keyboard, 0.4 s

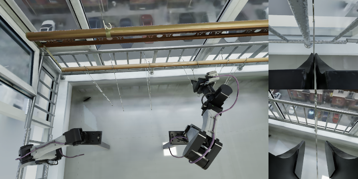R 350 869 424, -31 20 93, 95 2 31, 41. L -723 1340 10, -87 49 -6, -8 -2 100, 2. Camera 1031, -1 92 39, 100 1 0

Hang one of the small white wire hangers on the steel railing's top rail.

L> x2
